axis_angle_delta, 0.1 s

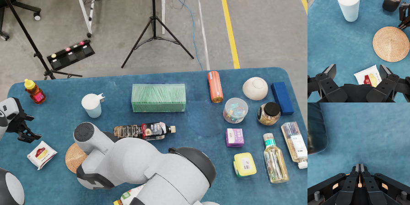R 443 193 23, 8 0 -100, -99 8 -8, 1. L 518 443 166, 21 -37 -90, -87 -49 0, 85. Camera 54 -42 1178, 49 1 -87, -2 -100 -2

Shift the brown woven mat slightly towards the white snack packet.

right position: 0.4 2.8 -0.2; rotation: -0.19 0.95 -0.23 0.9; gripper: 0.0
left position: 0.0 0.0 0.0; rotation: 0.20 -0.95 0.23 0.1; gripper: 8.5
